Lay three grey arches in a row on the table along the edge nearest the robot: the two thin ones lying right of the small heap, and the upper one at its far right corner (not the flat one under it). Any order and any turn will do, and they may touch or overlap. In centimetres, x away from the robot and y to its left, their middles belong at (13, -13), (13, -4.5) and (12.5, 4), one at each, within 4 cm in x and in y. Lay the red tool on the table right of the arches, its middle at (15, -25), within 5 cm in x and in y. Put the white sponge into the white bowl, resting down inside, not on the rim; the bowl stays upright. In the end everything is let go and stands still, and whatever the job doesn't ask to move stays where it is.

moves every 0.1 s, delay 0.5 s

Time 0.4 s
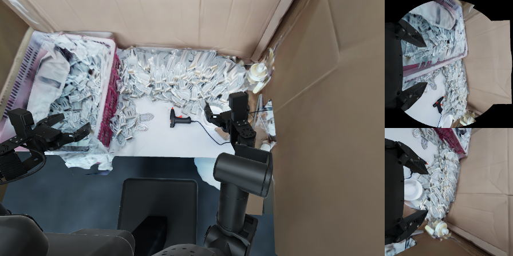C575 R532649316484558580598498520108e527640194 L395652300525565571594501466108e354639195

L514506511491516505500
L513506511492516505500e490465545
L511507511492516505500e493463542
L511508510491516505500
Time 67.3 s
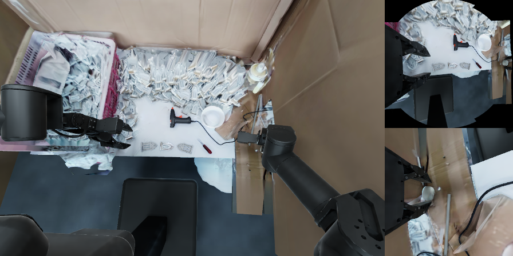C575 R593700273529595493523500597063e570582212 L437670281537593499496501400056e342588264

R500499500500500500487
R500499500500500500487
R500500500500500500487
R500500500500500500494
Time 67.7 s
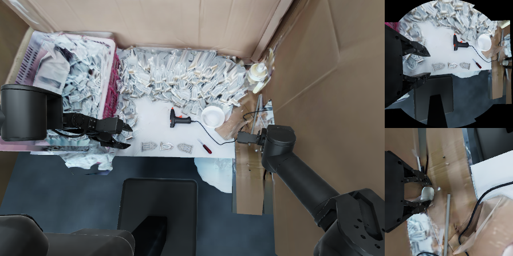C575 R593700273529595493523500597046e570582212 L437670281537593499496501400056e342588264

R495485501500500500494
R489471503500500500494
R482458510501500500504
R476452512
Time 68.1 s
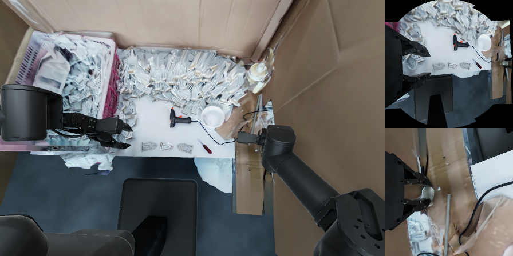C575 R593700273529595493523500597040e570581211 L437670281537593499496501400056e342588264

R472463517502500502500
R471477520503500502500
R471484519502499502500
R469491521501499503500
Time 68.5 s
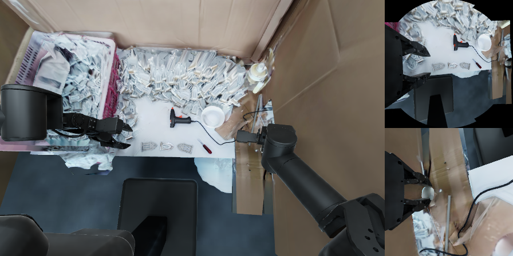C575 R591695273529595492523501597040e571580209 L437670281537593499496501400056e342588264

R470496524
R468499524501499502500
R481499515
R482500514501500502500
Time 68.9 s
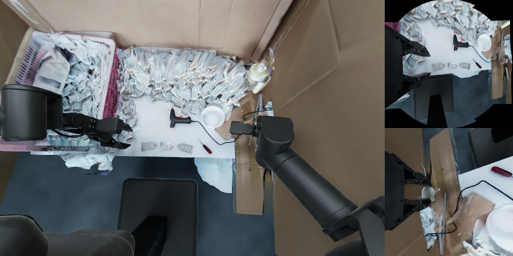C575 R579680278527596493524501597040e571577209 L437670281537593499496501400056e342588264

R476500518
R468500524501500502500
R468500524501500503500e490513521
R470500523501500503500e490513519
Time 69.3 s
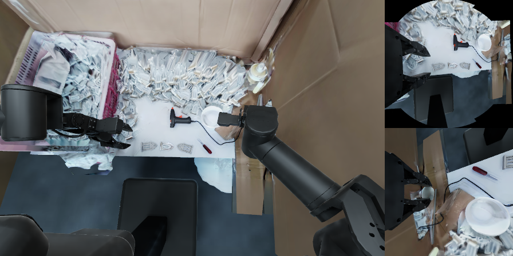C575 R567679286524597494523501597040e569579216 L437670281537593499496501400056e342588264

R469503521501500503500
R481502512
R481501513
R476501517501500502500
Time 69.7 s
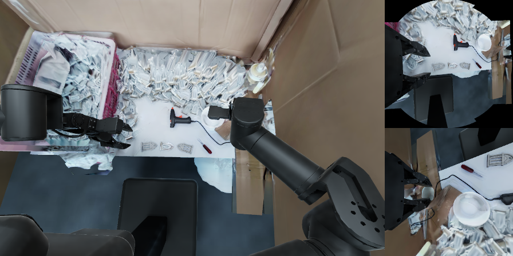C575 R557679293522597494523501597040e567582224 L437670281537593499496501400056e342588264

R469501521501499503500
R483500515
R485502512
R486503511501501501500
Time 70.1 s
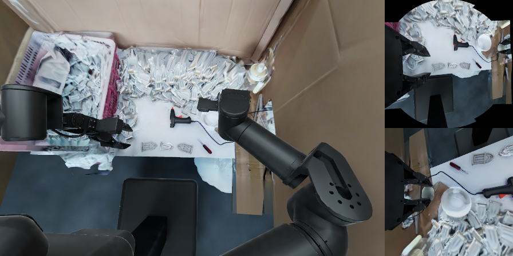C575 R547680300519598495523500597040e563585231 L437670281537593499496501400056e342588264

R484504511
R489504509
R490505507
R493504506
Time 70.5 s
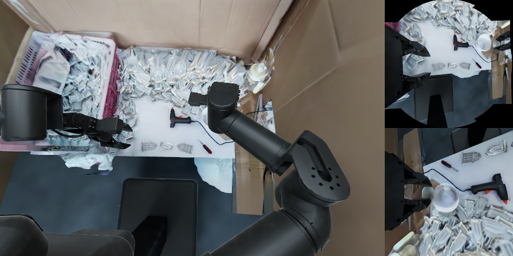C575 R538681306516599496523501597040e558588237 L437670281537593499496501400056e342588264

R494504505
R496504504
R496504503
R496504503
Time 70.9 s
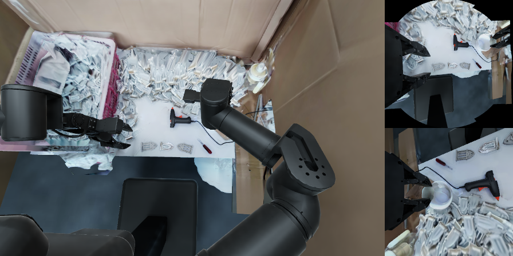C575 R533682310515599496523500597040e555590241 L437670281537593499496501400056e342588264

R497503503
R498503502
R499501502
hold
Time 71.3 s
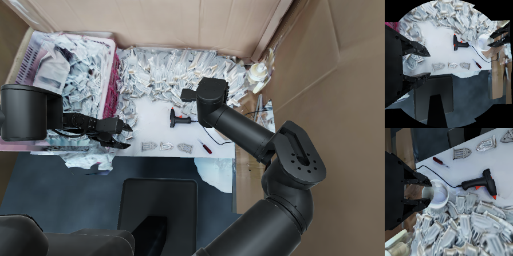C575 R531684311515599496523500597040e553591243 L437670281537593499496501400057e342588264

hold
hold
R500508501
R499515500
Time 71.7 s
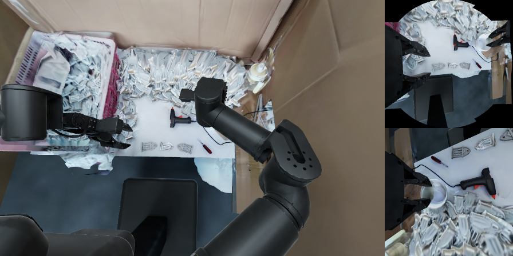C575 R530685312515599496523500597040e552592244 L437670281537593499496501400057e342588264

R499517498
R499512499
R499509499
R499508499
R499508499
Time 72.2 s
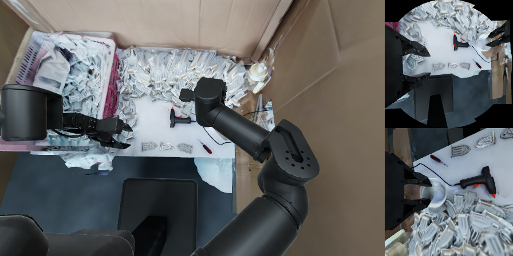C575 R529687312516599497523500597040e551593244 L437670281537593499496501400057e342588264

R499507500
R499506500
R499506500
R499506500500500501514
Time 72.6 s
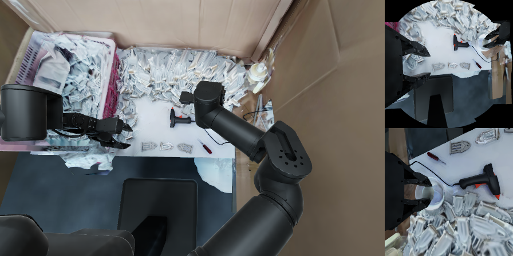C575 R529691312516599496523500597040e550595245 L437670281537593499496501400057e342588264

R499504500500499501513
R500502500500500500510
hold
hold
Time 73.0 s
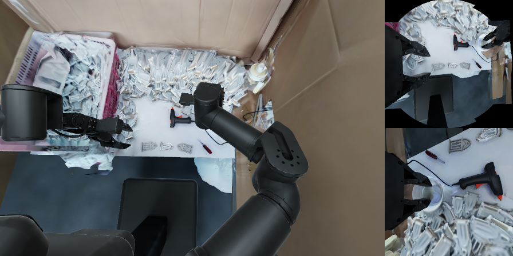C575 R529694312516599496523500597040e549596245 L437670281537593499496501400057e342588264

hold
hold
R498485500
R496470500
